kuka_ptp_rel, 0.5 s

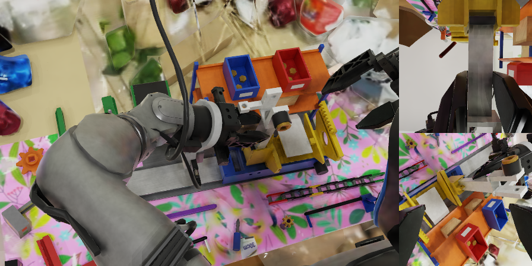R joints -94 -85 102 8 10 -63 30, 238 -125 215, 0 68 -74, 44 66 61, 80. L joints -95 44 -129 16 97 31 38, 268 -30 139, -5 -89 -45, 100 -5 0, 22. Camera 20 194 715, 40 -21 -89, -28 -95 10

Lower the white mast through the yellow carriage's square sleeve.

R: GRIP(80.6)
L: PTP_REL {A1 3.58, A2 -1.62, A3 0.45, A4 4.46, A5 0.05, A6 2.66, A7 1.81}
L: GRIP(9.0)
